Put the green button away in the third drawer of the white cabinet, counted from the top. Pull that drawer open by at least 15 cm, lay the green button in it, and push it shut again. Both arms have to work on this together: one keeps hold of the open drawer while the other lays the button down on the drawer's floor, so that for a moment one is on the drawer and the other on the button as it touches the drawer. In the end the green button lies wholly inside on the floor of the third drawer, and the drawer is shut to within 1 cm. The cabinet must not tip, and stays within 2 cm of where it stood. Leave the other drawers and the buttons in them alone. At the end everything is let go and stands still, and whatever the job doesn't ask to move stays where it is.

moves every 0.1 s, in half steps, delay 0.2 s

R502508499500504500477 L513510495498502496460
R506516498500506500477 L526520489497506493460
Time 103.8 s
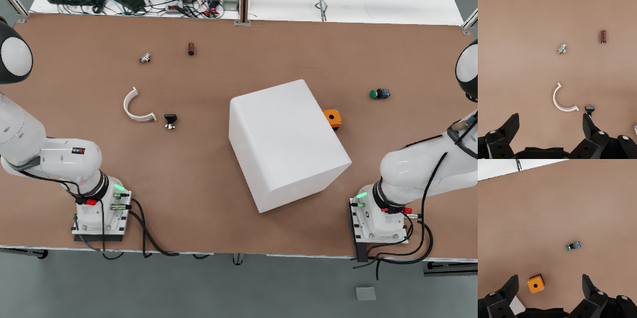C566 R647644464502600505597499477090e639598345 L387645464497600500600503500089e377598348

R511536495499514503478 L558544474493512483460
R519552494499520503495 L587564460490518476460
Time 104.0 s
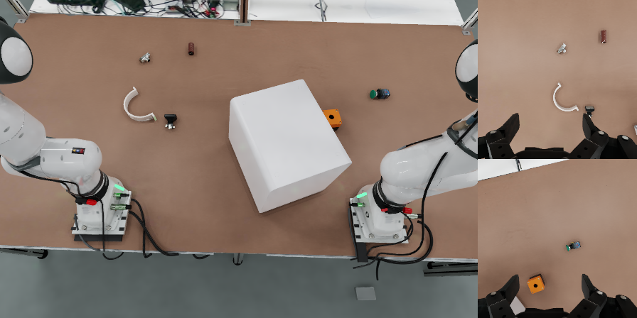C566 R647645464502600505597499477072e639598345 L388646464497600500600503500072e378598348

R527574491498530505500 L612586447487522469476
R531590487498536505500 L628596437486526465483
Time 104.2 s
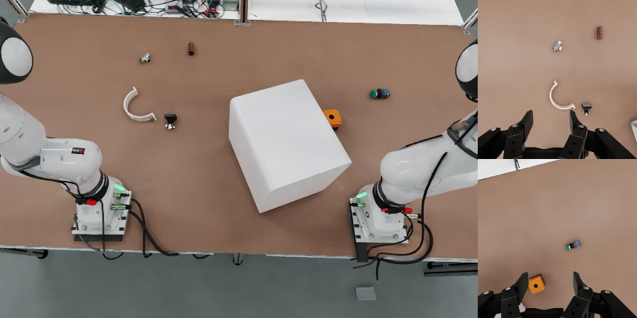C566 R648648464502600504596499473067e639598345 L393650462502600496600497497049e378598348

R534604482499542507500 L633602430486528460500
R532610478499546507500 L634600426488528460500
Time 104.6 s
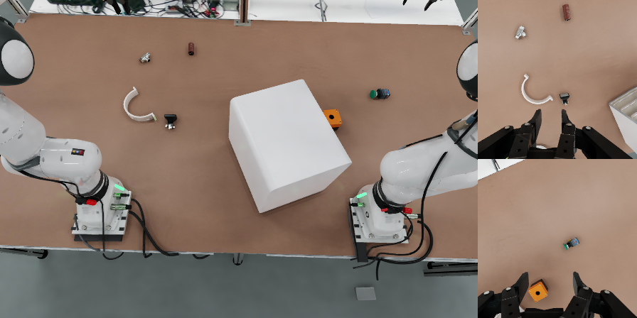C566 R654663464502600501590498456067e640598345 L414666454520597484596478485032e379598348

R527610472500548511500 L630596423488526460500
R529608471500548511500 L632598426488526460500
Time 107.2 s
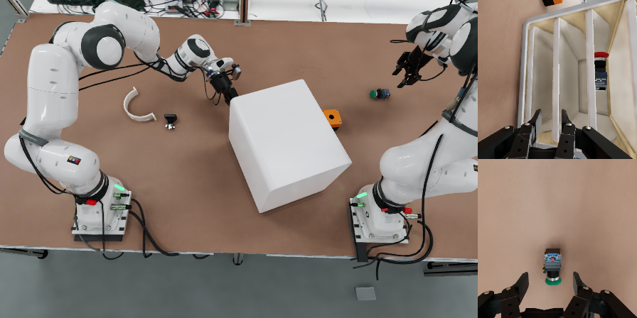C566 R678740453487599499508500400067e648606364 L510739407556533424516406471032e403639396

R499496498 L503494501
R499496498 L503496501
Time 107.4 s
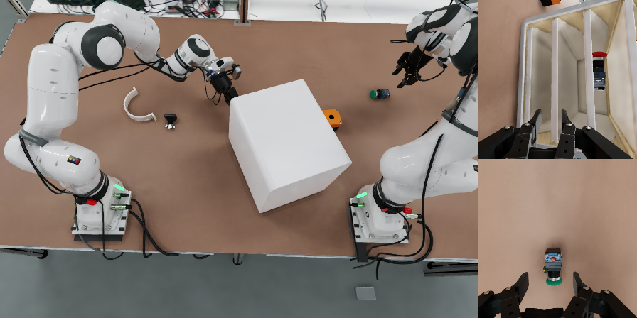C566 R678740453487599499507500400067e648606364 L510738407557532424515405471032e403639396

R499496498
R499496498
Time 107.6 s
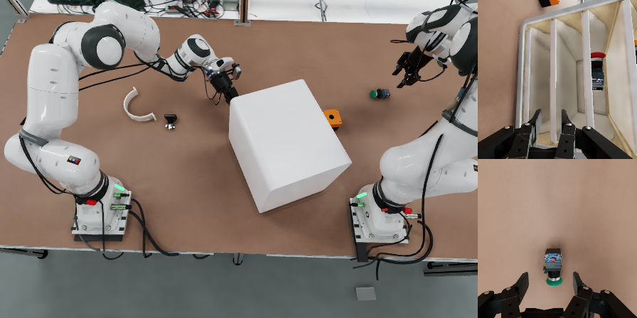C566 R678740453487599499507500400067e648606364 L510738407557532424515405471032e403639396

R498496496
R498496496
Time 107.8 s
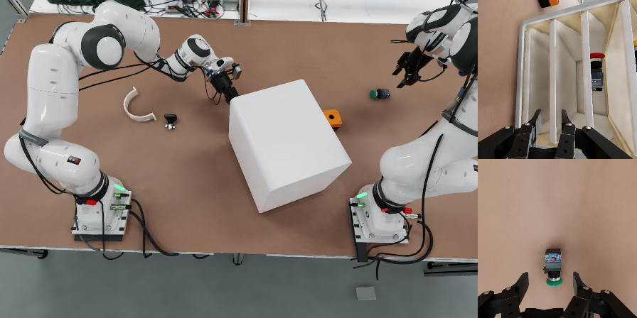C566 R678740453487599499507500400067e648606364 L510737407557532424515405472032e403639396

R497506497 L502502495
R496518500 L507506491
R494542500500498500500 L515510479
R490564502 L522518469
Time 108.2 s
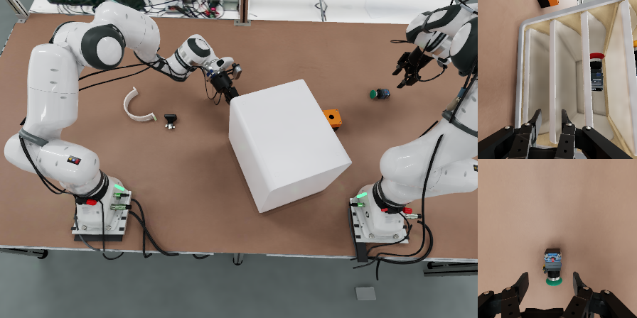C566 R678741453487599499506500400067e648606363 L511737407557531424515405472032e403639396

R489578505498494501500 L528524463
R490588508498492501500 L531532459
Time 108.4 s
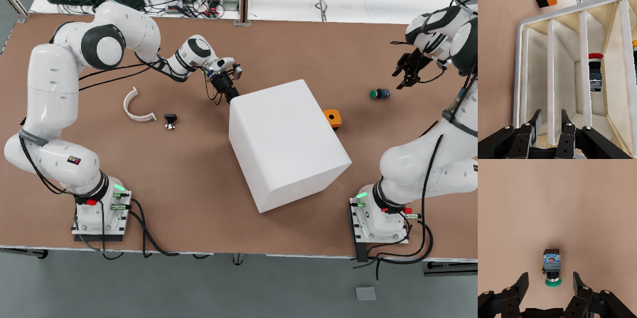C566 R678743452487599500505501400067e648606364 L512737406557530424514405472032e404639396

R492586512498492501500 L530534457
R495582513498494501500 L527532461
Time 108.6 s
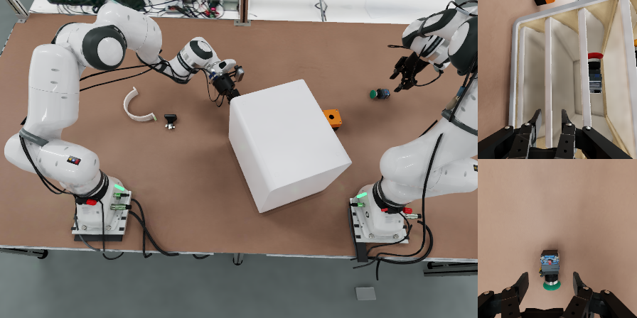C566 R677748452487599500505500400067e649608366 L514738403557529423513405473032e405640396

R496576512501494502500 L523530462
R497570514501494502500 L521528467
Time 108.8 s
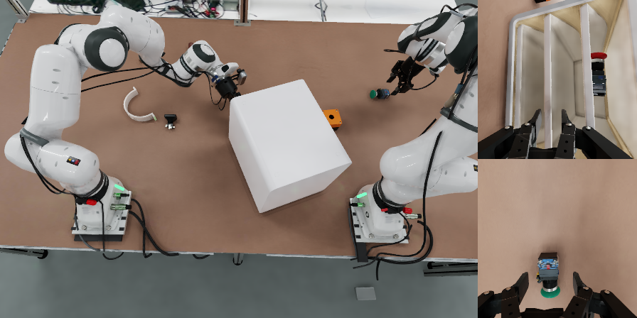C566 R676753451487599499506500400067e649610369 L516739400557529423513405473032e406641396

R497560514501494502500 L515524472
R499550513501494502500 L512522478
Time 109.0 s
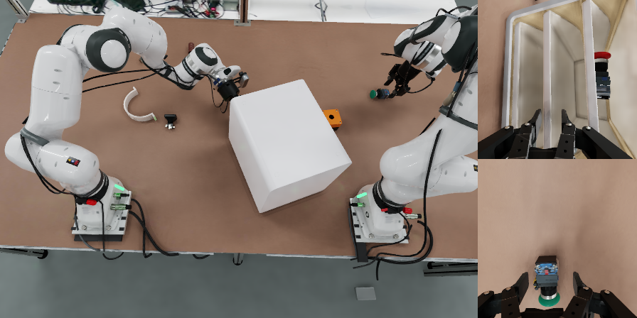C566 R676758451487599499506500400067e649612372 L518740398557529423513405473032e407641395

R500536515501494502500 L507520484
R501526517501494502500 L503518490
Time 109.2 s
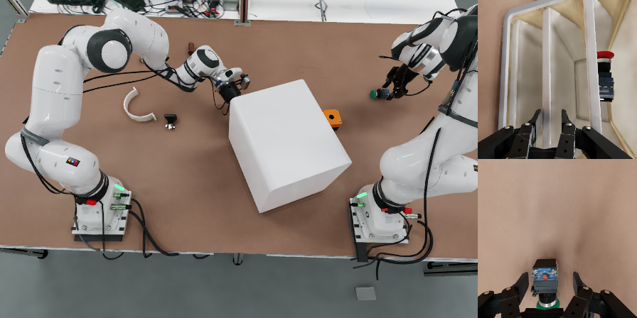C566 R676761451487599499506500400067e650613374 L519741396557529423513405473032e408641395

R501518517501494502500 L500518494
R499516518501494502500 L500518494
